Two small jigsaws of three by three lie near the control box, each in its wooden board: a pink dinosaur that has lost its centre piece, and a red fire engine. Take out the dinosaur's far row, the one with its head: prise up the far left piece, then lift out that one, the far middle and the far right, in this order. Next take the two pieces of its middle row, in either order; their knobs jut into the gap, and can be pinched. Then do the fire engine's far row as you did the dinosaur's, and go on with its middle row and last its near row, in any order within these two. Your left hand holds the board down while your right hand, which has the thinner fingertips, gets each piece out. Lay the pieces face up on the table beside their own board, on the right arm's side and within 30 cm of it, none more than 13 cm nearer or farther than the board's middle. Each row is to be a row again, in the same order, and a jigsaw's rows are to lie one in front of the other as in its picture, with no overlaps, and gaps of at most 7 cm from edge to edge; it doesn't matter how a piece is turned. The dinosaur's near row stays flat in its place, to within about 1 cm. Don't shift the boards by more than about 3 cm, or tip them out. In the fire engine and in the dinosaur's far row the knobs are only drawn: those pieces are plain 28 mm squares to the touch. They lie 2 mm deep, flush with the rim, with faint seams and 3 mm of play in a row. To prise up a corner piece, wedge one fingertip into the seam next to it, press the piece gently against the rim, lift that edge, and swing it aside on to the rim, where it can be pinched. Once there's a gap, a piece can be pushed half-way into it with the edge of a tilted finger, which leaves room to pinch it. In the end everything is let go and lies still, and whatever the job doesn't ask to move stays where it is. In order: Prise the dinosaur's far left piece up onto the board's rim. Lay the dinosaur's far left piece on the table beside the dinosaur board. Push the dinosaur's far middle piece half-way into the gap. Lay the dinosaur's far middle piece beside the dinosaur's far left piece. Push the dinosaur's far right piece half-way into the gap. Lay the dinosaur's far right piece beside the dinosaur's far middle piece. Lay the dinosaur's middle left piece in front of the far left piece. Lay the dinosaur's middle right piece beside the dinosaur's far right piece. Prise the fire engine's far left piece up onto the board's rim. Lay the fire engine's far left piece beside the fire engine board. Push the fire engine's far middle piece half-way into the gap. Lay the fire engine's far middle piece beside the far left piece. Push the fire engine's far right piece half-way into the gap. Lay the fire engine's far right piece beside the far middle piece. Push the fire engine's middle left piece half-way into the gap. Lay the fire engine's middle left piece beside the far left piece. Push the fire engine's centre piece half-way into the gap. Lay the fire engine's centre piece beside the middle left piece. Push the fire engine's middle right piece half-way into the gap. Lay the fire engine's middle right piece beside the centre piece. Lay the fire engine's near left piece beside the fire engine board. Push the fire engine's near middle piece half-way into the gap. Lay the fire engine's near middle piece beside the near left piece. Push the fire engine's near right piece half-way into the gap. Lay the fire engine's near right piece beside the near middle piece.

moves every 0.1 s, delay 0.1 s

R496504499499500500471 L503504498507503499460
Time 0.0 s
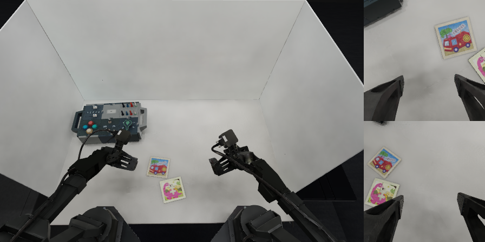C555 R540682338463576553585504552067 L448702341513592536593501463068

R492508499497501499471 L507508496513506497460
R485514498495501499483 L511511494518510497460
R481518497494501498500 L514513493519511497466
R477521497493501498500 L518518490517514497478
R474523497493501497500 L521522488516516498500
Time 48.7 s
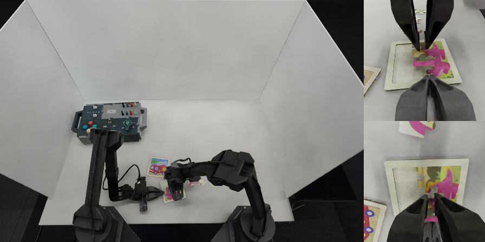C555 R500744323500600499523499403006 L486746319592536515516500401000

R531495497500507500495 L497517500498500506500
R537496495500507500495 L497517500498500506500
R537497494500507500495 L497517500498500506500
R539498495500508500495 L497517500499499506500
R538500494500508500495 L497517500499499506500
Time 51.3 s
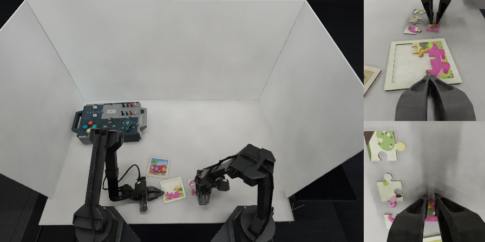C555 R529749320500600501501501400006 L486746319592536515516500401000

R503501498 L496517500498499506500
R503499498499500500514 L496517500498499506500
R503498498499500500513 L496517501498499506500
R503490498499500499509 L496517501498499506500
R502483498 L496517500498499506500
R488481502501497501500 L496517500498499506500
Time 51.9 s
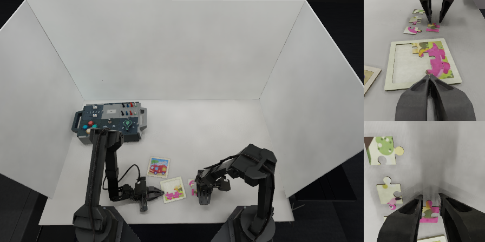C555 R530748319501600499501499400018 L486746319592536515516500401000

R475484504501494501500 L496517500498499506500
R462490507501491501500 L496517501498499506500
R453493510502490502500 L496517501498499506500
R459496508501491502500 L496517500498499506500
R460497507501491502500 L496517500498499506500
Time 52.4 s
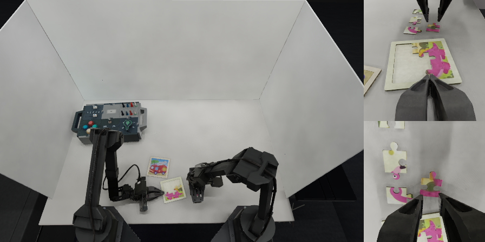C555 R520744320501600499509499400018 L486746319592536515516500401000

R462497508501492501500 L496517500498499506500
R464497507501492501500 L496517501498499506500
R470497505501493502500 L496517501498499506500
R474498506501494502500 L496517500498499506500
R477500505501495502500 L496517500498499506500
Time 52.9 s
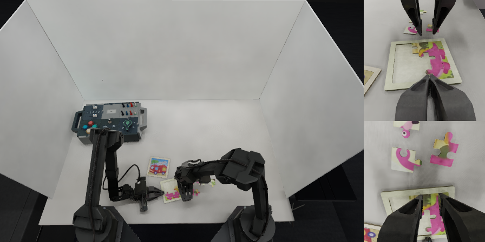C555 R508744322502600499518499402018 L486746319592536515516500401000

R479500504501496502500 L496517500498499506500
R481499503501496502500 L496517501498499506500
R482498503501496502500 L496517501498499506500
R485498503501497502500 L496517500498499506500
R485498503501497502500 L496517500498499506500
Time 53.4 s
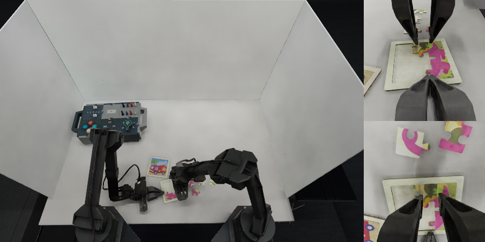C555 R504745323501600499522499402018 L486746319592536515516500401000

R484499503501496502500 L496517500498499506500
R484499502501496502500 L496517501498499506500
R486498502501497502500 L496517501498499506500
R489496502 L496517500498499506500
R490495502 L496517500498499506500
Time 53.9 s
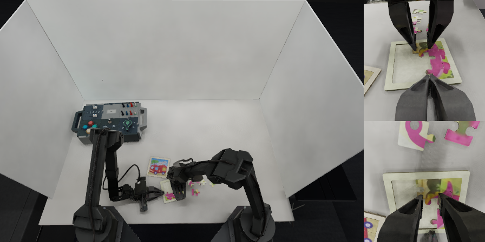C555 R501747323501600499524498403018 L486746319592536515516500401000

R490495502 L496517500498499506500
R490495502 L496517501498499506500
R491496502 L496517501498499506500
R493496501 L496517500498499506500
R495497502 L496517500498499506500
R496498501 L496517500498499506500
